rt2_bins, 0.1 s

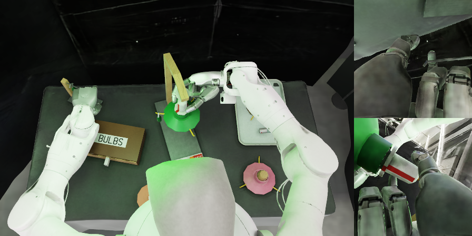R 459 5 326, -71 63 -31, -70 -69 20, 46, tips -52 -67 200, -49 -123 200, -26 -78 97, -6 -80 91, 13 -86 81. L 605 347 106, 39 7 -92, 87 31 39, 28, tips -45 78 195, -45 114 195, -25 79 97, -4 81 92, 15 86 82. Camera 48 38 1169, 40 -2 -92, -3 -100 0

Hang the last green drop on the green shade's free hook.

0 128 128 128 128 128 128 126 128 128 128 128 128 128 128 128 128 128 128 128 128 128 128 136 141 125 128 128 128 175 128 128 128 128 128 128 128 128 128 128 128 128 128 128 128
